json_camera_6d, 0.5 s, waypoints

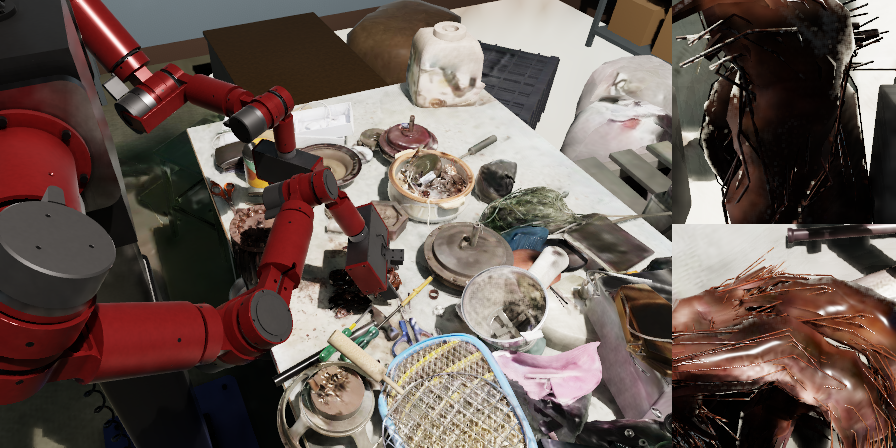R 107 111 1058, 45 63 63, -9 73 -67, 59. L -98 -50 1221, 3 67 74, 89 32 -33, 36. Camera 849, 0 -73 -68
{"right": {"position": [0.107, 0.111, 1.058], "rotation": [0.888, -0.243, -0.391, -0.095, 0.734, -0.672], "gripper": 0.059}, "left": {"position": [-0.098, -0.050, 1.221], "rotation": [0.456, -0.670, 0.586, 0.889, 0.318, -0.329], "gripper": 0.036}}

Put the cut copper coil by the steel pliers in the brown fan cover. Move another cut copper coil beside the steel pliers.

{"right": {"position": [0.080, 0.042, 1.017], "rotation": [0.887, -0.243, -0.392, -0.094, 0.737, -0.669], "gripper": 0.053}, "left": {"position": [-0.031, -0.154, 1.249], "rotation": [0.675, -0.581, 0.455, 0.732, 0.448, -0.513], "gripper": 0.030}}
